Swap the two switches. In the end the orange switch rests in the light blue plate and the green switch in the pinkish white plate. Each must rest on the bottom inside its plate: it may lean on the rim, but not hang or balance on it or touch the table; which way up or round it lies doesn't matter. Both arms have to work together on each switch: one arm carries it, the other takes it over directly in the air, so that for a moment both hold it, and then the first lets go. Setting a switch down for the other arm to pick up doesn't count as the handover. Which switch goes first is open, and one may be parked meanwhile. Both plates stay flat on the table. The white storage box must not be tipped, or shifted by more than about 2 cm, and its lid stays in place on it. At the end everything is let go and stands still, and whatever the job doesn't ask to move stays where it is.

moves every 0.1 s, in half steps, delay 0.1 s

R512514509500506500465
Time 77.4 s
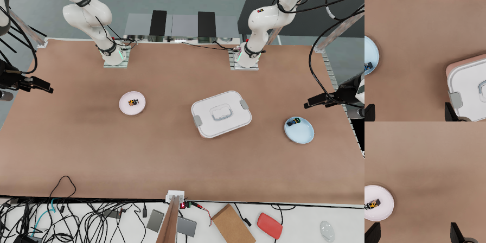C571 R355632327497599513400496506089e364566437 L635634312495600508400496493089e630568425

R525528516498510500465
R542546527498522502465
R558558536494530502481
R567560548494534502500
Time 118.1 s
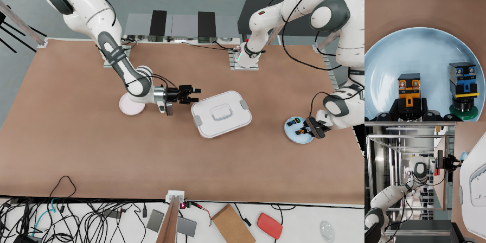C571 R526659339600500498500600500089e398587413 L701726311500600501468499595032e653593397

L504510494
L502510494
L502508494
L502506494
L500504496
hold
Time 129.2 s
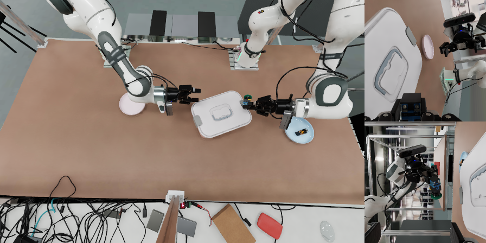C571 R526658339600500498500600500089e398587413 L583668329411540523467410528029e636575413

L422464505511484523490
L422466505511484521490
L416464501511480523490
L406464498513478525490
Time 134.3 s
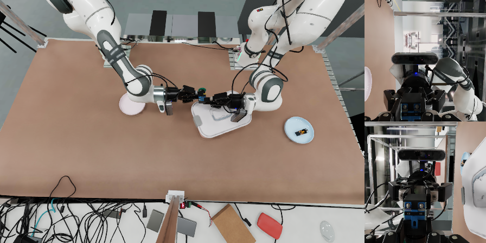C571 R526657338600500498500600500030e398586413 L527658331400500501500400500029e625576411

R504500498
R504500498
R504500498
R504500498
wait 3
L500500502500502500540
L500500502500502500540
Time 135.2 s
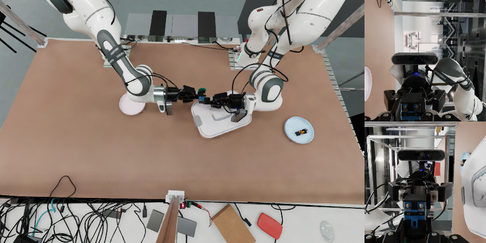C571 R526657338600500497500600500030e398586413 L527658330400500501500400500028e625576411

L500500502500502500540
L500500502500502500540
R498506498 L500500502500502500538
R498508498 L500500502500502500526
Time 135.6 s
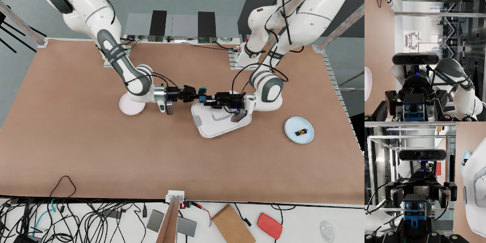C571 R526656338600500498500600501030e398586413 L527658330400500501500400500076e625576411

R498508498 L500500502500502500513
R498506498
R498504498
hold
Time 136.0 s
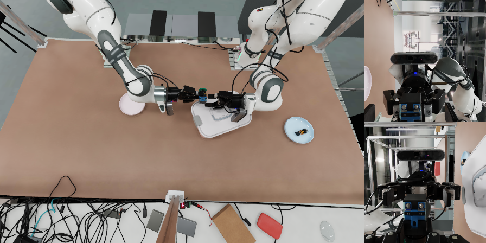C571 R526657338600500498500600502030e398586413 L527658331400500502500400500089e625576411

hold
hold
hold
hold
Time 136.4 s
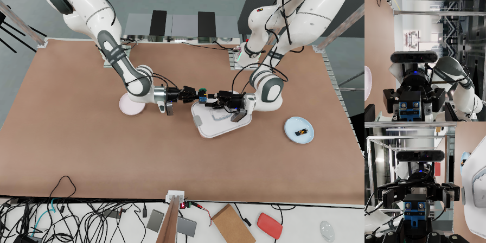C571 R526657338600500497500600501030e398587413 L527658331400500502500400500089e625576411

R480500503
R460500504
R429502508500500506490
R407500514501500512490
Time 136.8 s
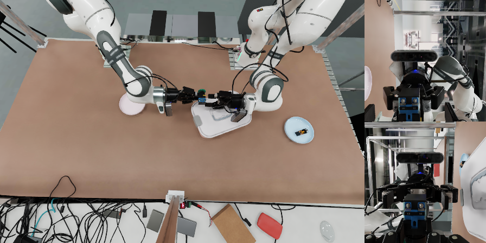C571 R524659336600502497498600500030e397586413 L527658331400500502500400500089e625576411

R390494524501498516490
R412482529503498512490
R410478537505500516490
R407484543507500522490
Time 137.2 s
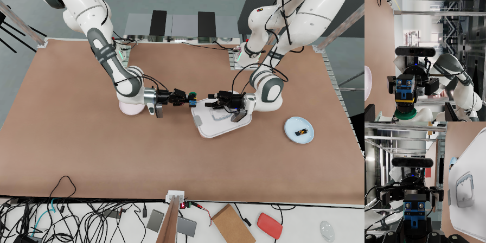C571 R512660335600509497491600497030e392582415 L527658331400500502500400500089e625576410

R399492544508500531490
R389496543510502535490
R385498543510502535490
R387500543508504535490
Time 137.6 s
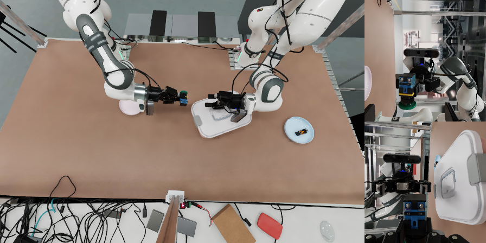C571 R499661337597525498475597498030e387576422 L527658331400500502500400500089e625576410

R387504547508504535490
R389508549508504535490
R391508550508504535490
R391510552508504535490
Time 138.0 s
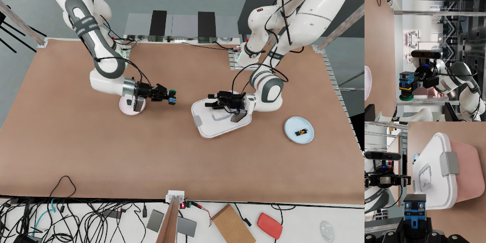C571 R484664340591542498458591498030e381570430 L527658331400500502500400500089e625576410

R391510552508506535490
R393512552506506532490
R393512552506506532490
R393516554506506532490
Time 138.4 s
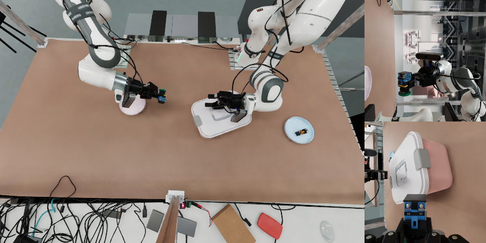C571 R470668344581558499442581498030e377567437 L527658331400500502500400500089e625576410

R395516554506506532490
R395518554506506532490
R395520554506508532490
R397520554504508532490
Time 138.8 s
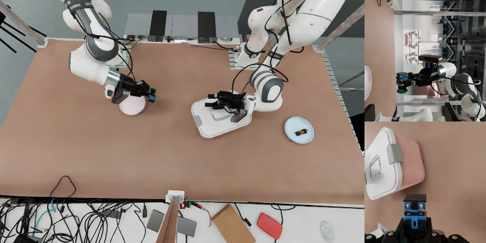C571 R456672348569572499428569499030e373565443 L527658331400500502500400500089e625576410

R399524554504508532490
R399526554504506534490
R401528554504508532490
R403532552504508532490
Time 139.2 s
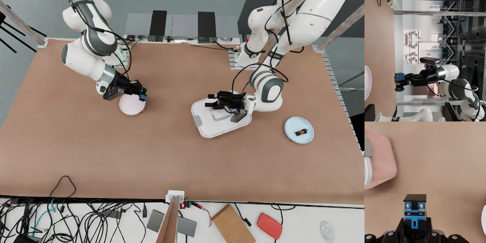C571 R442677352555583500417555500030e370564449 L527658331400500502500400500089e625576410

R405536552502508532490
R409540551502508534490
R415546551502508534490
R419552549502508534490
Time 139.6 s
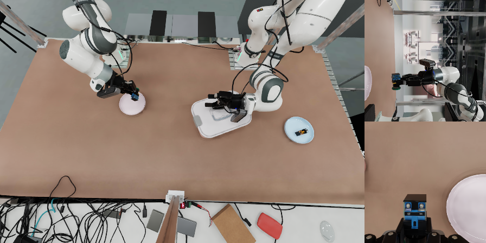C571 R429684356540592500408540500030e368563452 L527658331400500502500400500089e625576410

R423556547500506534490
R429566542500506534490
R438574538500508534490
R446580535500508534490
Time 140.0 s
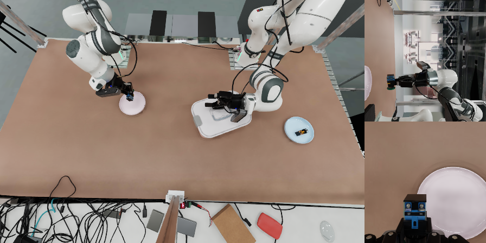C571 R419693360522597500403522500030e369563451 L527658331400500502500400500089e625576410

R458592528502508532490
R467602522502506530490
R473606516502506528490
R481604513503506520490
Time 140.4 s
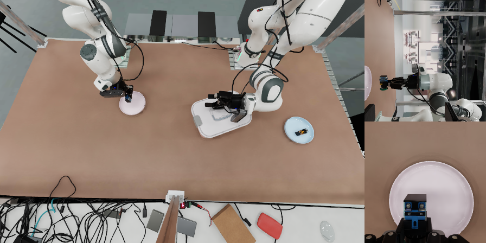C571 R414706362506600499400506500030e372565445 L527658331400500502500400500089e625576410

R489594511501506510490
R493578510502506504490
R494562508502506502490
R494548508502506502490
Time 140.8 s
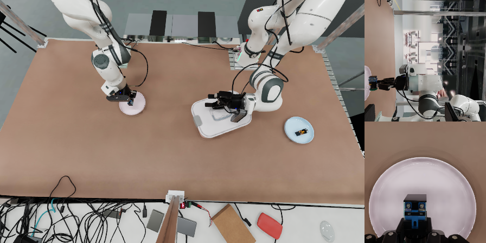C571 R413719363501600500400501500030e375567435 L527658331400500502500400500089e625576410

R494536506500508502490
R494526506500508502490
R494522506500506502490
R492522506500506502490
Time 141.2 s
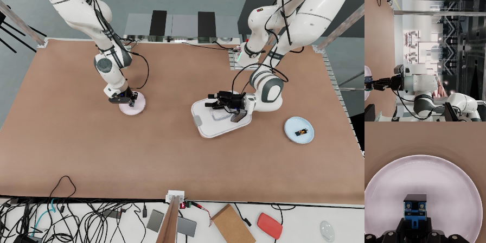C571 R413723363501600500400501501030e376569430 L527658331400500502500400500089e625576410

R492524504500506502490
R492526506500506502490
R492524506500506502490
R494518506500508502490
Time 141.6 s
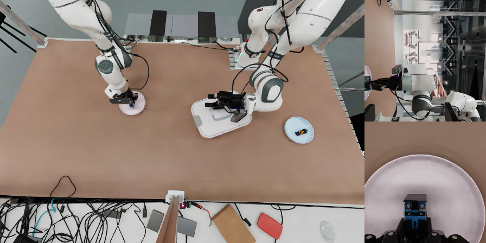C571 R413725363501600500400501500030e377570428 L527658331400500502500400500089e625576410

R494512506500508502490
R494508506500506502490
R494504506500506500490
R494504508500506500490
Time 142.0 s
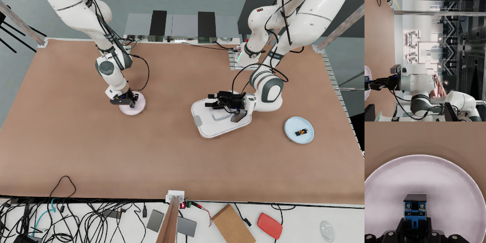C571 R413726363500600500400500501030e377571427 L527658331400500502500400500089e625576410

R494504508
R496504508
R496504508
R498502508
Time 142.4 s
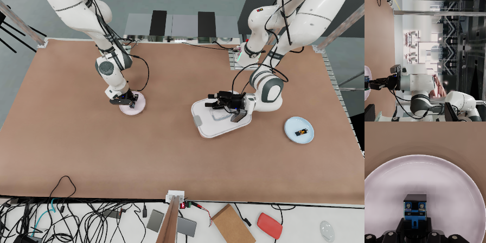C571 R412727363500600500400500503030e377571427 L527658331400500502500400500089e625576410

R498500506
R498498504
hold
hold
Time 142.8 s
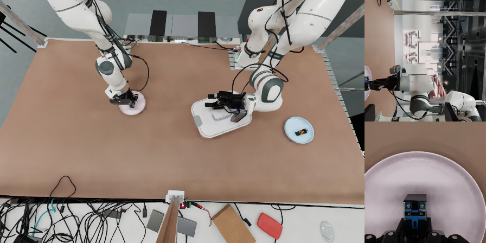C571 R412727363501600500400501504030e377571427 L527658331400500502500400500089e625576410

R500496500
R500496500
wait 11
R500498502500500502529
R500500502500500502529
R500500504500500502529
R500500504502500500522
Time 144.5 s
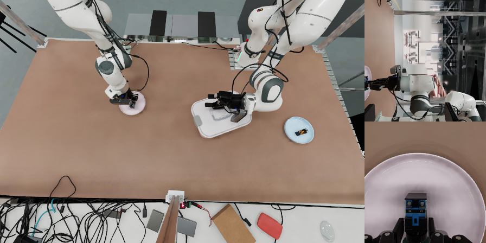C571 R412727363500600500400500503049e377571427 L527658331400500502500400500089e625576410

R498500504502500500509
R498502504
hold
hold
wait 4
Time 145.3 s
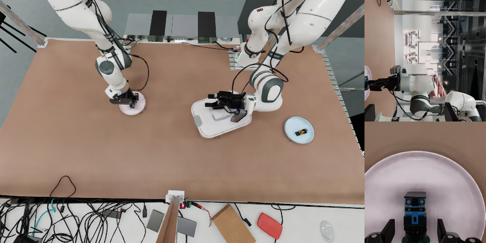C571 R412727364500600500400500503059e377570428 L527658331400500502500400500089e625576410

R500486498
R500472498
R502444498
R502420498
R506404498
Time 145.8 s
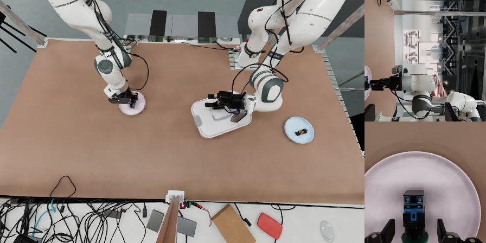C571 R411722364500600501400500505059e376568432 L527658331400500502500400500089e625576410

R506396498
R506396500
R506398500
R506430498
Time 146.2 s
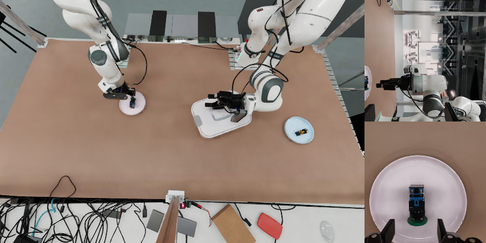C571 R411707364499600501400499505059e373565444 L527658331400500502500400500089e625576410

R508460496
R510486497
R510502497
R510508497
